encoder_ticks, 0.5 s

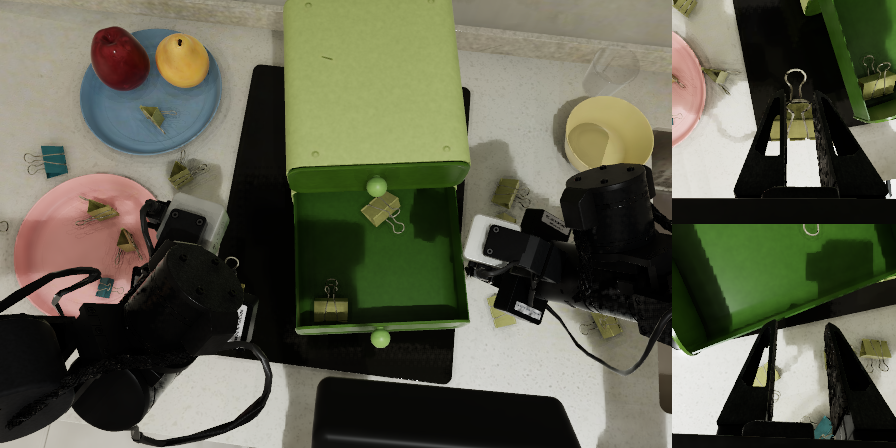R joints 32 94 -57 6 9 -46, 321 -107 159, 28 50 -82, 95 -27 15, 27. L joints -54 79 -52 20 35 -27, 267 160 221, 56 -13 -82, -21 -98 1, 15. Camera 170 40 760, 28 2 -96, 9 -100 0
2416,3122,1405,2113,2145,1524,27,1433,2946,1457,2272,2450,1738,15

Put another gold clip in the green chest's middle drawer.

2285,3151,1367,2232,2280,1316,26,1331,3109,1255,2338,2557,1598,0
